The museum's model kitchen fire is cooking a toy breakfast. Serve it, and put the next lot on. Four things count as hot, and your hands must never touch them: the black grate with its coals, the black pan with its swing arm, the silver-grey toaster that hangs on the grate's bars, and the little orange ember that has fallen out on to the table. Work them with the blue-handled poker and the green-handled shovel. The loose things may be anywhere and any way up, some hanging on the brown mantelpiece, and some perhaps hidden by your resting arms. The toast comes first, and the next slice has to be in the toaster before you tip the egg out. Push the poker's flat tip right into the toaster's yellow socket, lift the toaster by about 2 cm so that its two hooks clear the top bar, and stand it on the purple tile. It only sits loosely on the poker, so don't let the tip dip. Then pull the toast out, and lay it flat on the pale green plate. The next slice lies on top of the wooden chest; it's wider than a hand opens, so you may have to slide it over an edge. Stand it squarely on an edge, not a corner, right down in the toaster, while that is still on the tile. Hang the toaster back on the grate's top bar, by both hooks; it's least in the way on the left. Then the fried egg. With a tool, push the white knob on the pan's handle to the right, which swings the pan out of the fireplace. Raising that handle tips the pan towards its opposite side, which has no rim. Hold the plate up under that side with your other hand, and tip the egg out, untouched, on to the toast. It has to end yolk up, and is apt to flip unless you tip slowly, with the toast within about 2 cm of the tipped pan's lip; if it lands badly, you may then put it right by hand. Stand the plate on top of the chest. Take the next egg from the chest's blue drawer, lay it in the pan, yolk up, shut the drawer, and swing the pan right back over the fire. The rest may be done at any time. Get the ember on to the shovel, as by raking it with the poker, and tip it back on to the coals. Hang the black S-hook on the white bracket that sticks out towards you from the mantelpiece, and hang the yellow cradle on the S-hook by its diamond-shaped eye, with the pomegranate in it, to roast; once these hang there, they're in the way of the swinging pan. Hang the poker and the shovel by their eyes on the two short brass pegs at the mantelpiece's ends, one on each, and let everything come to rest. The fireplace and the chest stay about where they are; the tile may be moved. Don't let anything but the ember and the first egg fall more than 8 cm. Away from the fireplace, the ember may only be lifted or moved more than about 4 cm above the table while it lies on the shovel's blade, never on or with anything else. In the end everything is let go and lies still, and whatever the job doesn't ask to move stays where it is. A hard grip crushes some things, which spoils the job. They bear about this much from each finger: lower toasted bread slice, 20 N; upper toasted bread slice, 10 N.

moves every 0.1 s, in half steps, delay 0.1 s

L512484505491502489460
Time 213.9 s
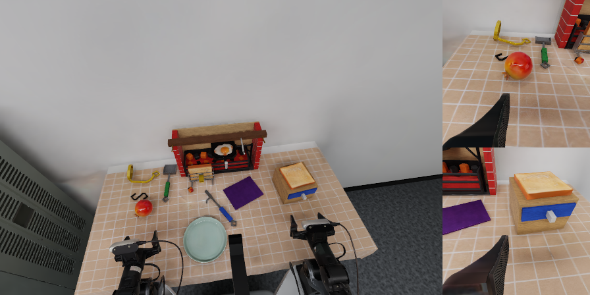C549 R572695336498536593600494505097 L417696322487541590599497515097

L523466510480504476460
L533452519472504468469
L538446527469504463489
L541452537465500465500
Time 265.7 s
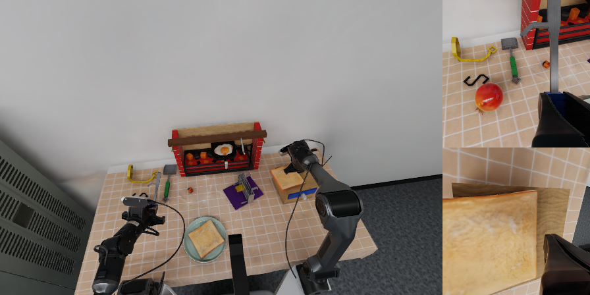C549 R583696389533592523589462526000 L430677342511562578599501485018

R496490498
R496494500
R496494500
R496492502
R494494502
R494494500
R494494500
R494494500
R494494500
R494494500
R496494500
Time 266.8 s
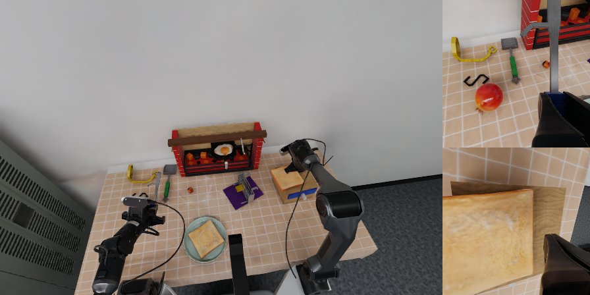C549 R583695388532592523589462527000 L430677342511562578599501485018

R496496502
hold
hold
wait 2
R481486492509494489540
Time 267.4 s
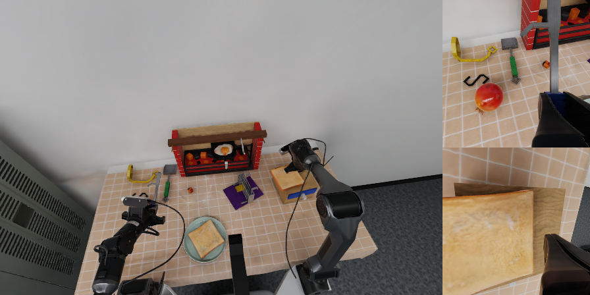C549 R582695389531592524589463527000 L430677342511562578599501485018

R461472485516490475540
R436458475529482464533
R420452470539476459513
R411458459547472466500
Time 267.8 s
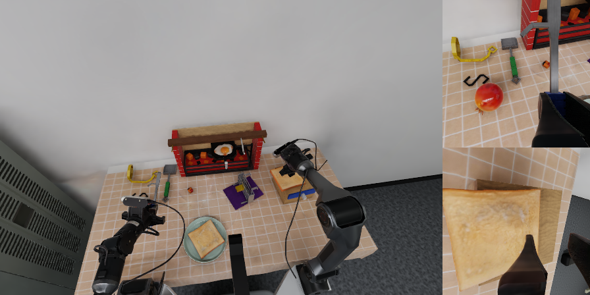C549 R575690385541585534581449529044 L430677342511562578599501485018

R405466455552468474500
R412498445551468484500
R418526440547468490500
R446564450539476491500
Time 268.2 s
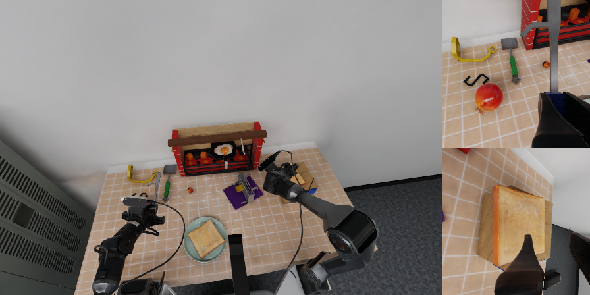C549 R560686376544565561567431526046 L430677342511562578599501485018

R469586461531484490500
R492584477521492492500
R503578486513496491500
R505550492506498494500
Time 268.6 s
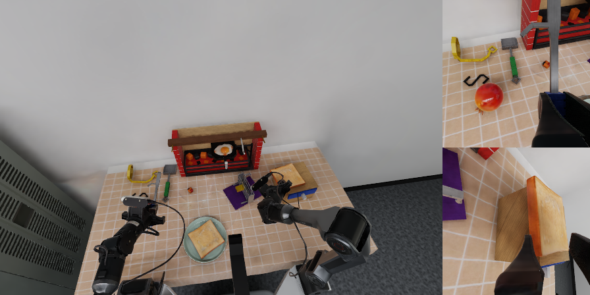C549 R556698370541553574562424519046 L430677342511562578599501485018

R502528496502498494500
R500514498
R502510498498496494500
R502510498
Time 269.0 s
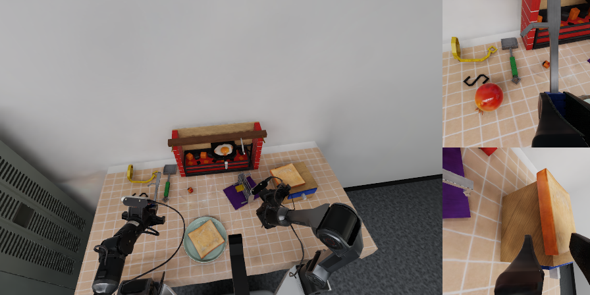C549 R556701370541551576562423518046 L430677342511562578599501485018

R502510498
R504510496
R504510496
R504510496
R502510498
R502510498
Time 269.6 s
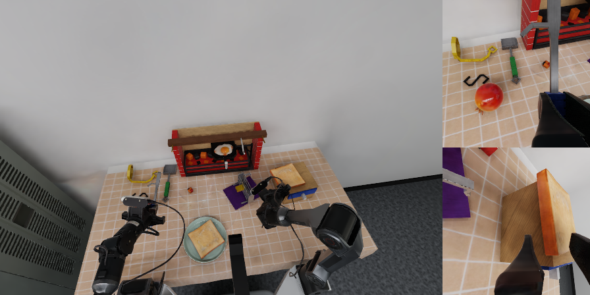C549 R556701370541550576561423518046 L430677342511562578599501485018

R502508498
R502508498
R502508498
R509512515500498498500
R514516529502496498500
